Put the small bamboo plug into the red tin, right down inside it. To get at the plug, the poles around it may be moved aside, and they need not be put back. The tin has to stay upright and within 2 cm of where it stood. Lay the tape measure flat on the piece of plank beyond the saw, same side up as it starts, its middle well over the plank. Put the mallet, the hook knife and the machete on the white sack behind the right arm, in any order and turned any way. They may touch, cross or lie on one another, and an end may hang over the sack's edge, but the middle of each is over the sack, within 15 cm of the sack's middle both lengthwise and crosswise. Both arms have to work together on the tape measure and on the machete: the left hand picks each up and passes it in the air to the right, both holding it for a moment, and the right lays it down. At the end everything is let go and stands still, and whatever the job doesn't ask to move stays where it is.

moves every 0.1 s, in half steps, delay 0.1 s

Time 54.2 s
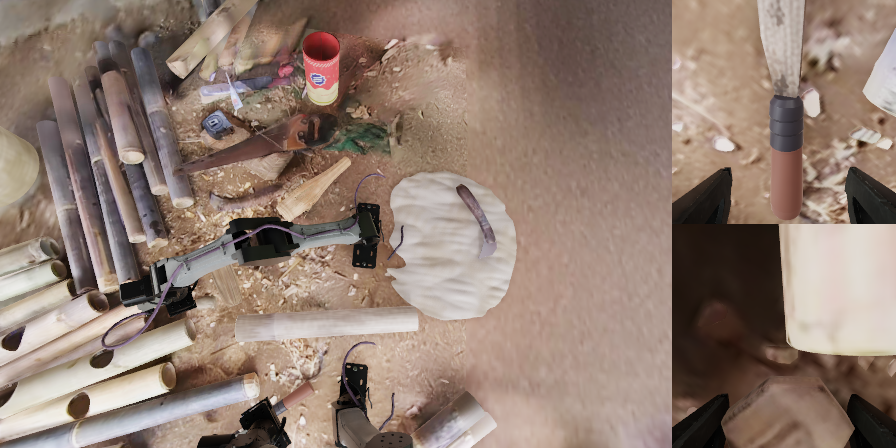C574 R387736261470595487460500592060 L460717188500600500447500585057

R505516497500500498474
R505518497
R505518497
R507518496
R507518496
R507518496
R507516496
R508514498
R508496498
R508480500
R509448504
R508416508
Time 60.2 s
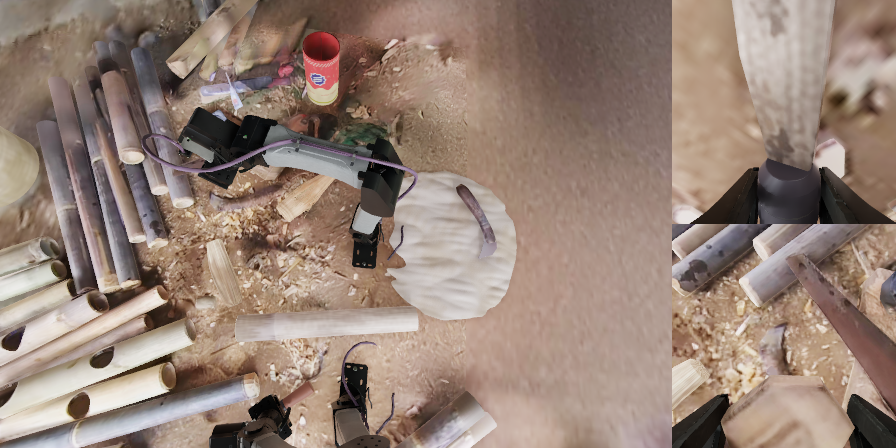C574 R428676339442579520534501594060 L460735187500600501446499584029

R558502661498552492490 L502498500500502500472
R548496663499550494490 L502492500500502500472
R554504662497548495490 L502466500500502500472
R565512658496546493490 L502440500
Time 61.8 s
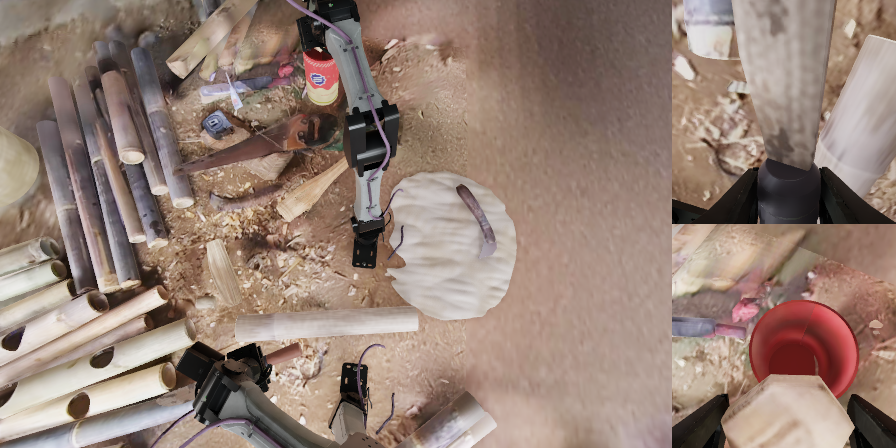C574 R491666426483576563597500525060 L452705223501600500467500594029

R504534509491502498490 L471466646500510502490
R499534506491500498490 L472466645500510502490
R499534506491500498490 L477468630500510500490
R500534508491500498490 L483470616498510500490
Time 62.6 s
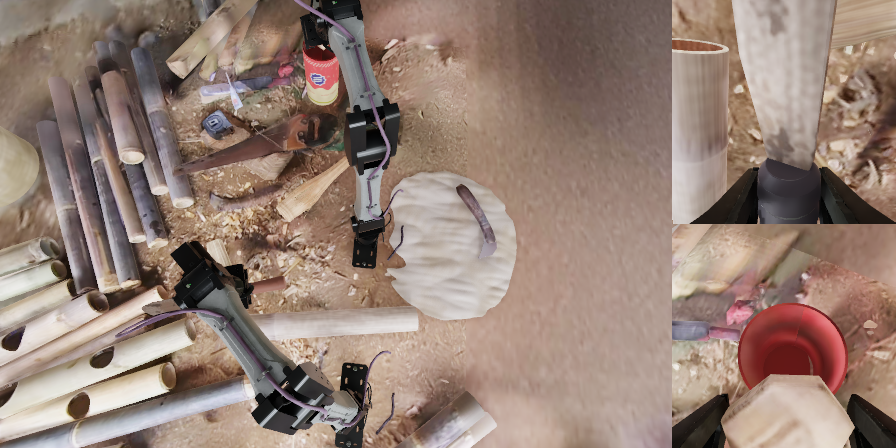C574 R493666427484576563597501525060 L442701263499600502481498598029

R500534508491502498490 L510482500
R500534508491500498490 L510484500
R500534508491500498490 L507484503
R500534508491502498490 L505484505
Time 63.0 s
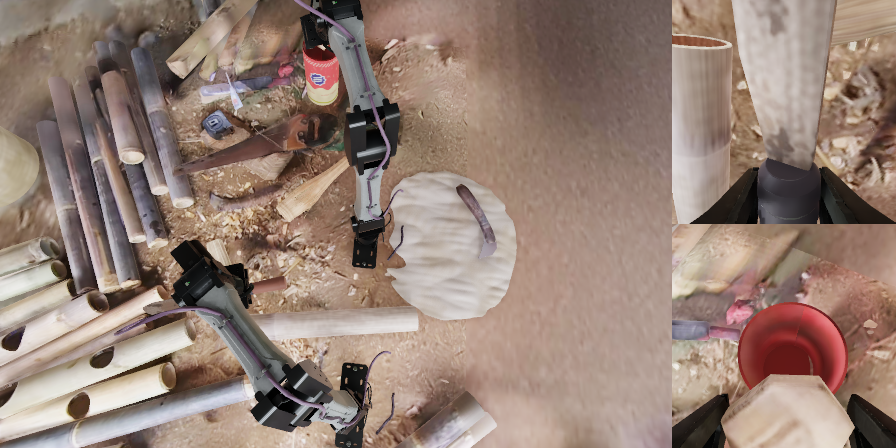C574 R493666427484576563597501525060 L442701263501600500481500598029

R500534508491502496490 L505484505
R502532508491502496490 L507484505
R502532508491502498490 L505484505
R500534508491502498490 L505484505
R500534508491502498490 L505484505
R500534508491502498490 L505484505
R500534508491502498490 L505484505
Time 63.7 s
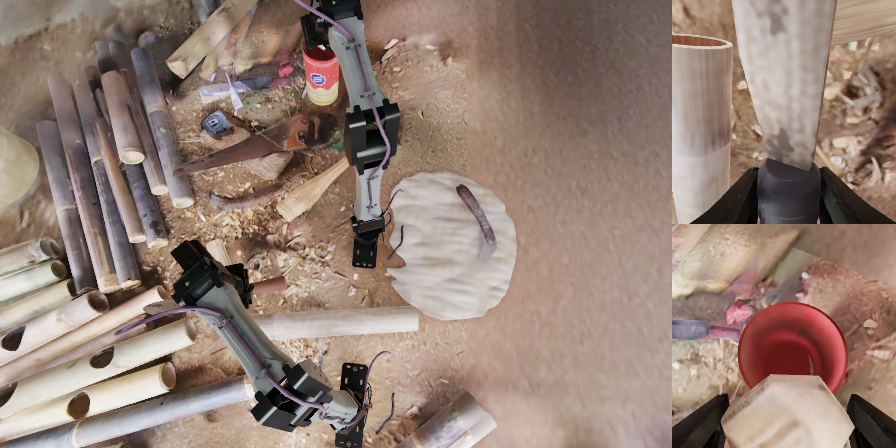C574 R493666427484576563597501525060 L442701263501600500481500598029

R500534508491502498490 L505486505
R500534508491502498490 L505490503
R500534508491502496490 L502494500
R502530508493502497490 L502496498
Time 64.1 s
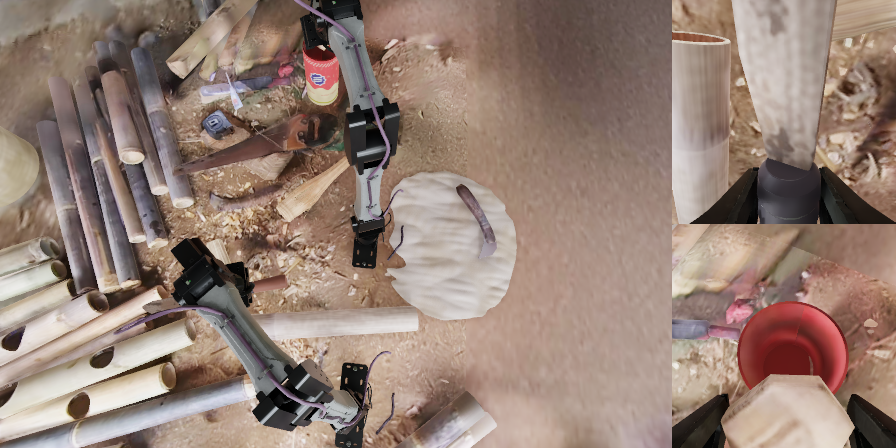C574 R493666427484576563597501525060 L443699264500600501481500598029

R501520504 L500496500
R500508502
R500506502
R500506502 L500496500
R500506502 L498496500
R500506502 L498496500
R500506502
R500506502
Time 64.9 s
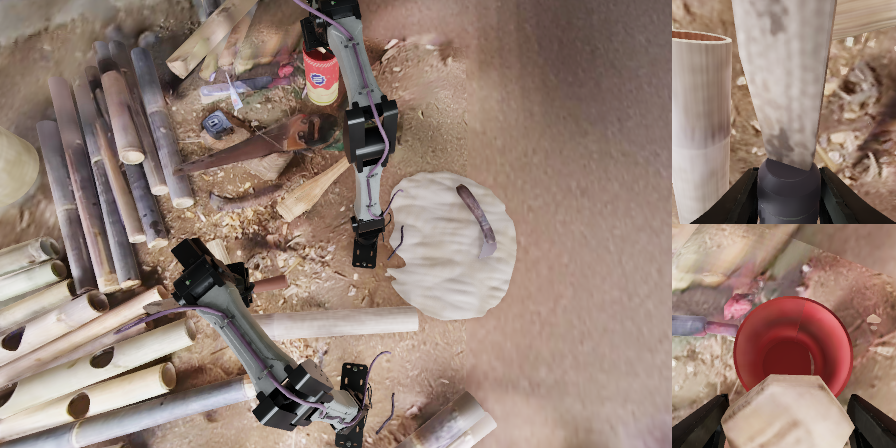C574 R493669427484578561597501525060 L443699264501600500481500598029

R500506502
R500512508496500499490
R499516515
R496526529491502498490
R496532540489502496490
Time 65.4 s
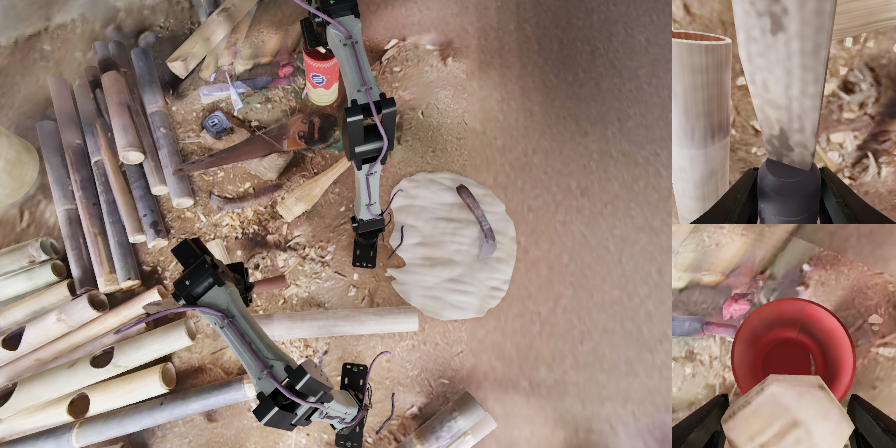C574 R492671429484578560597501525060 L443699264500600500481500598029

R496538548487502497490
R497548544483502496490
R502552528482502494490
R503550516483502496490
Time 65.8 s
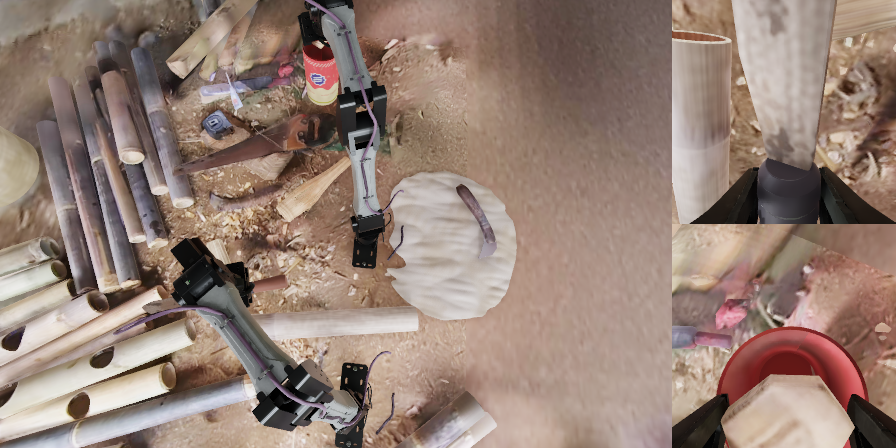C574 R490677439485582556597501524060 L443699264500600500481500598029

R506546499485502495490
R507540496487502497490
R507536494489502496490
R507540496489502496490
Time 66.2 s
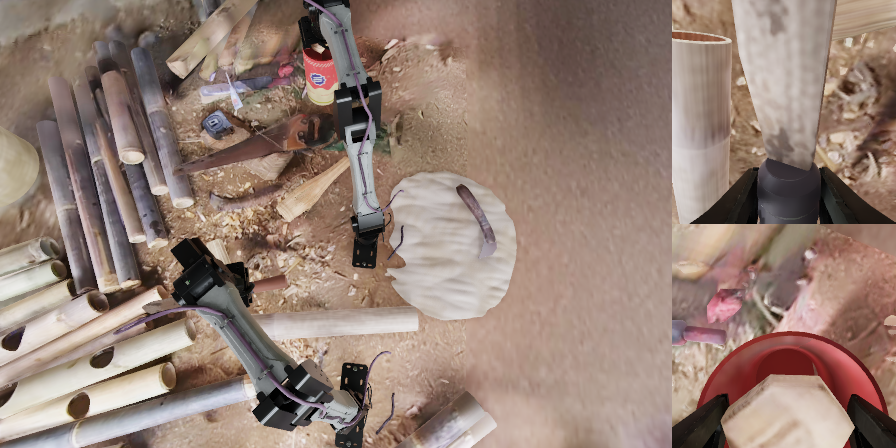C574 R490684440487585551597501524060 L443699264500600500481500598029

R507542496489502496490
R507540496489502496490
R507532496491502498490
R507524496493502497490
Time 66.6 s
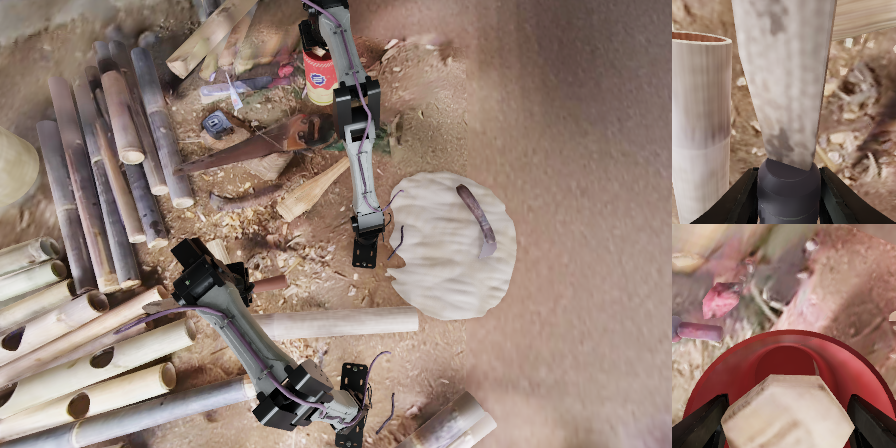C574 R490687440487587548597501524060 L443699264500600500481500598029

R507518494493502497490
R507516494
R507516494
R507516494
R507514494
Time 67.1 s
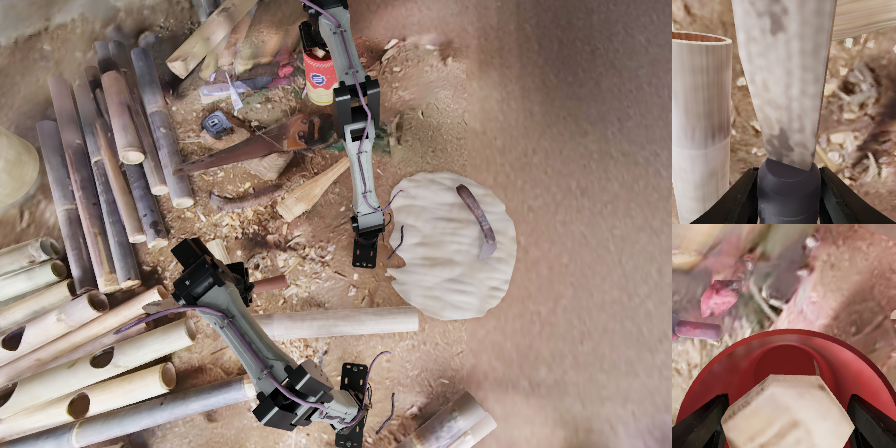C574 R490688440487587548597501524060 L443699264500600500481500598029

R507514494496502499514
R507514494496502499505
R507514494
R505508497
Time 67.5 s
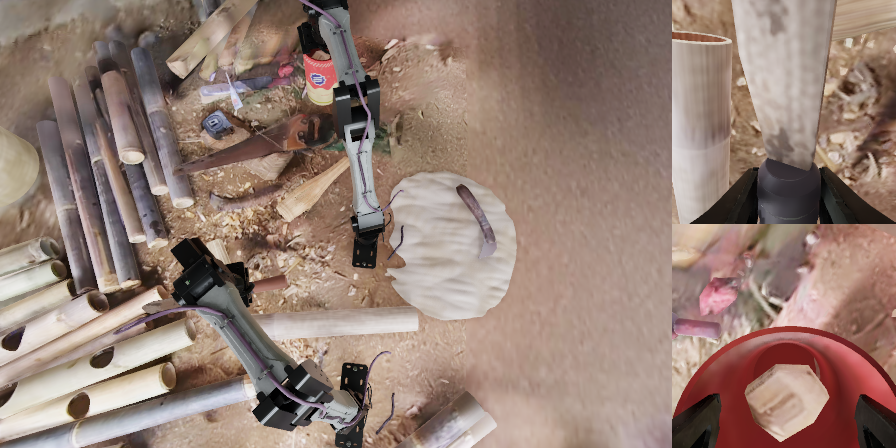C574 R490689440488587547597501524066 L443699264500600500481500598029

R505506497
R505506497
R505506497
R503504497
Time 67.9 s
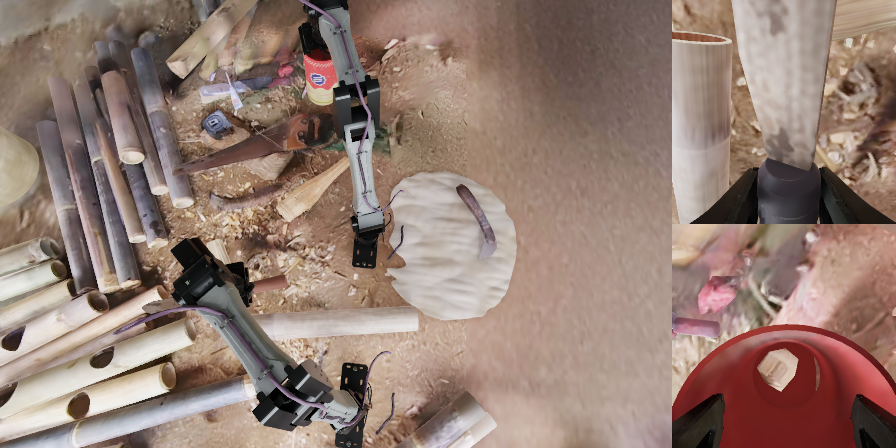C574 R490689440488588547597501524064 L443699264500600500481500598029

R503502497
R503502497
R503502497
R503502497
R503502497
R504502499
hold
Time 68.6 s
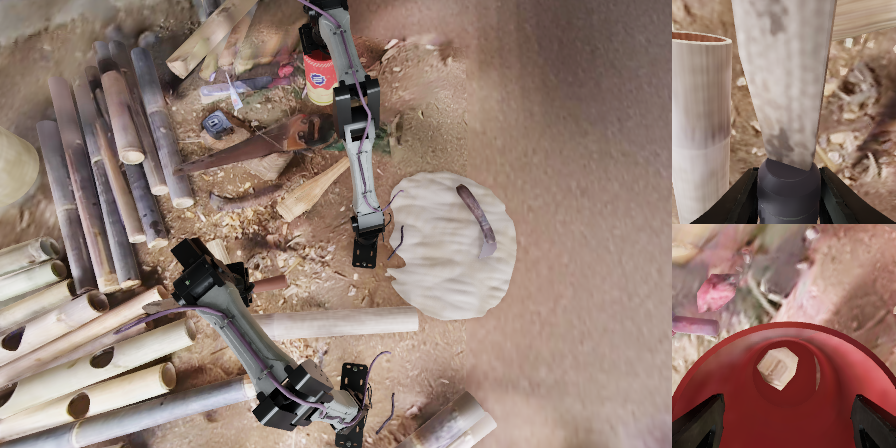C574 R490690440488588546597501524064 L443699264500600500481500598029

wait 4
R500490500
R500480500504500499500
R500456500508500500500
R500438500513500501500
R500422498515498505500
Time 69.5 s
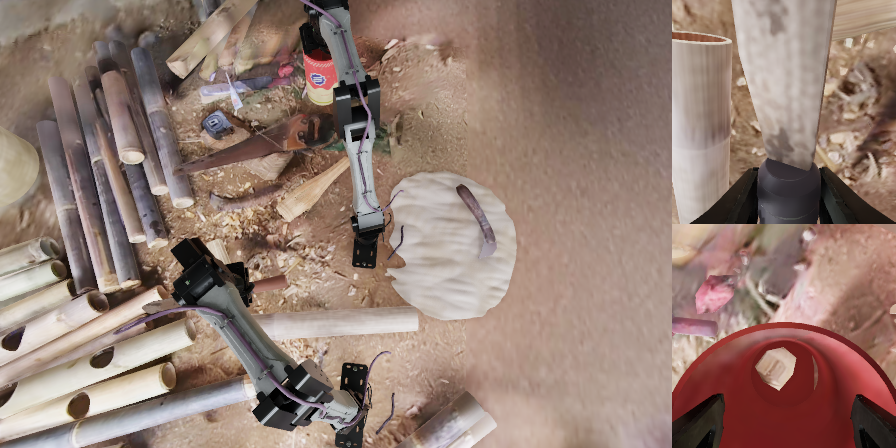C574 R491688440488587547597500523064 L443699264500600500481500598029

R499418494517498504500
R504422472515498505500
R508420453517498504500
R515418419520498506500
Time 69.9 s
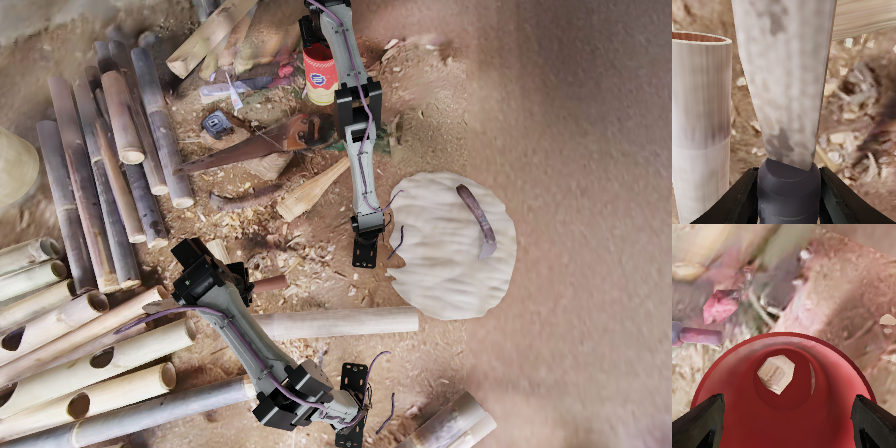C574 R491683440488585551597500523064 L443699264500600500481500598029

R519416402526498507500
R499420394526494507500
R475420397528490508500
R433432398524482507500
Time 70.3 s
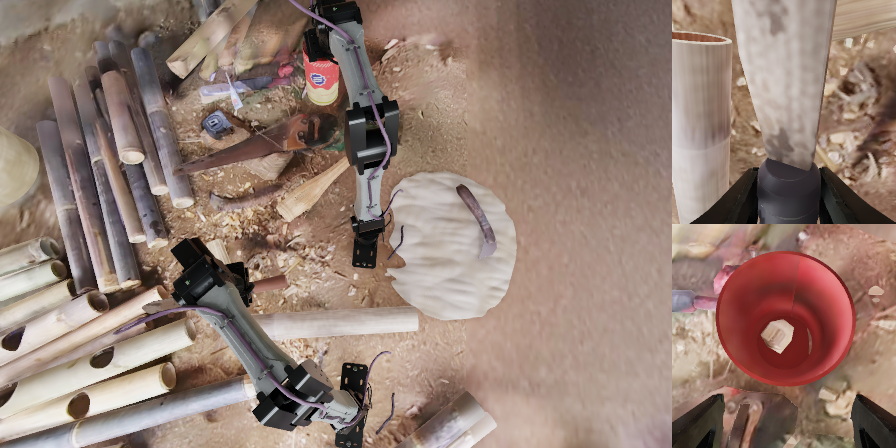C574 R495674421487582556597500523064 L443699264500600500481500598029

R398452391515476505500
R382464381511470504500
R386472371507472503500
R404478359507472503500
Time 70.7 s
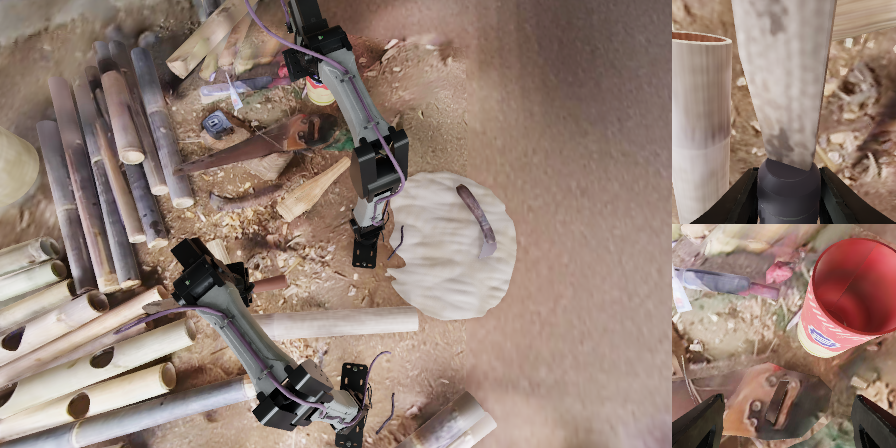C574 R480668402477578558593500537064 L443699264500600500481500598029

R416478352505472503500
R437488342504472501500
R448492337502472502500
R465502332502470500500
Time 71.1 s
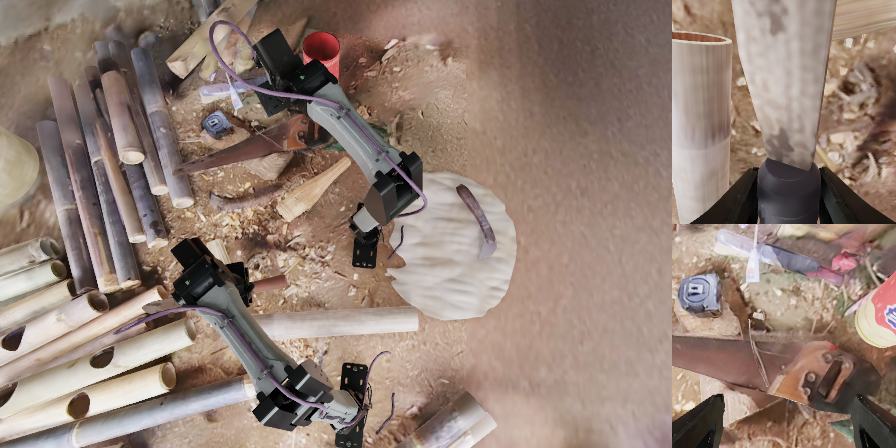C574 R464665377465576555584500554064 L443699264500600500481500598029

R480506332502468502500
R500514332502466502500
R515520335502464502500
R532528339502462502500
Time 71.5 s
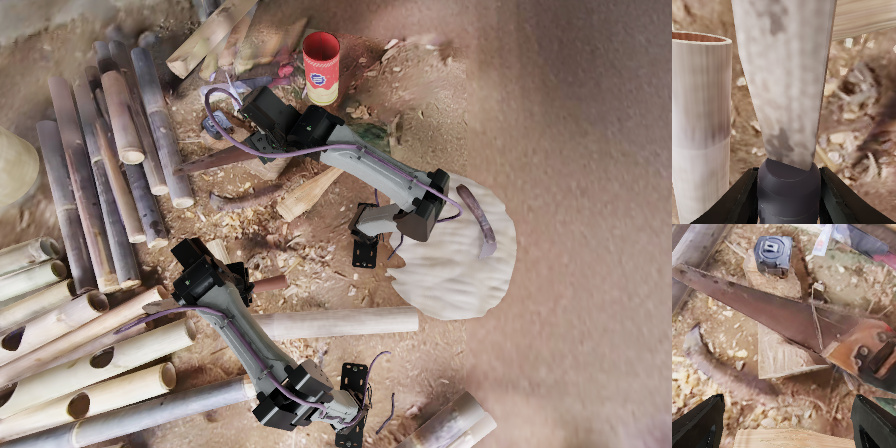C574 R459667348452575546570500572064 L443699264500600500481500598029

R546536345505460503500
R545544351505456503500
R538548355505452503500
R520546358505450503500
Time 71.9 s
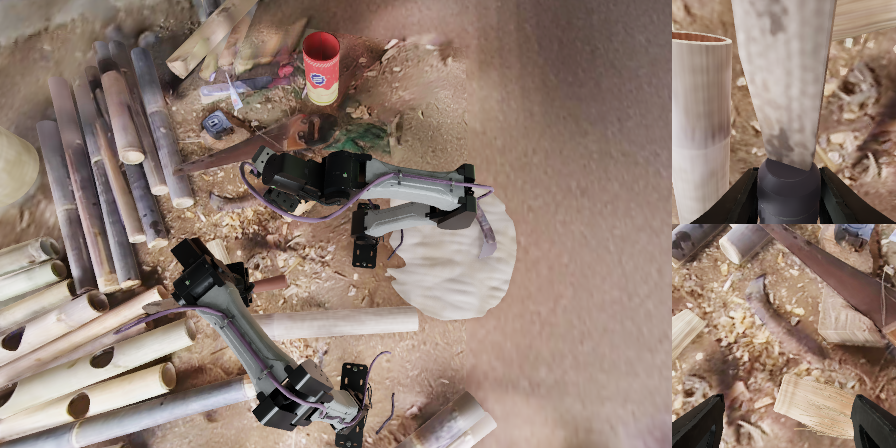C574 R465672319438572531545500589064 L443699264500600500481500598029

R508544357503450505500
R510542357504452507500
R513536356501452514500
R524526366498454517500
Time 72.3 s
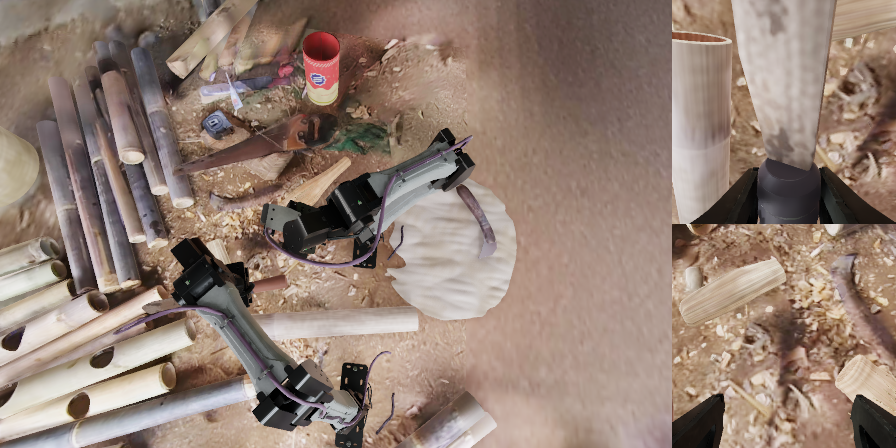C574 R468681293431572508509498600064 L443699264500600500481500598029

R530522377496458517500
R527510408495472515500
R520504434495482513500
R505496468494494511500
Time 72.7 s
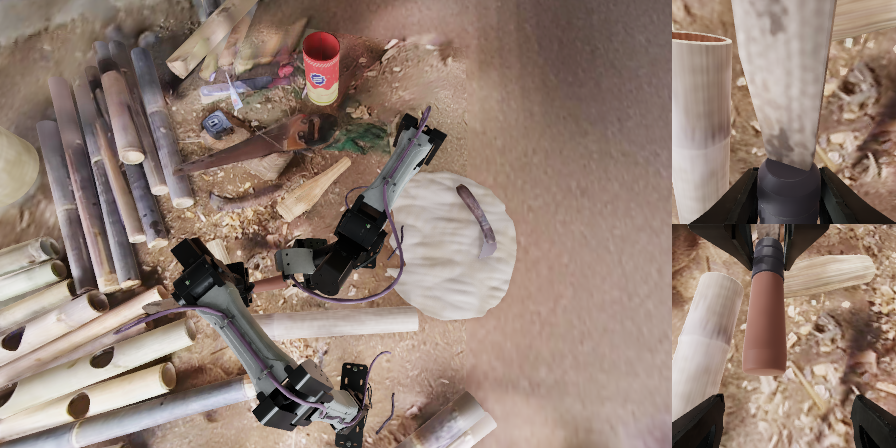C574 R475687272428569487481499598064 L443699264500600500481500598029

R498494490496500509500
R496492499498504509500
R496494499499502506500
R498496498
